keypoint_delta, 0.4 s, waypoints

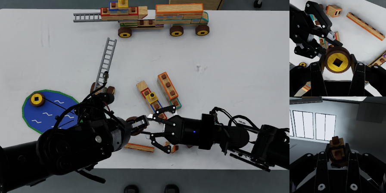R -8 814 134, -99 3 14, -14 10 -99, 35. L -31 781 125, 31 91 27, -87 39 -30, 52. Camera 1005, 0 97 26, 100 0 0

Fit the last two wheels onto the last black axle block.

R499498499495501465505494534 L498491497533484513463515488
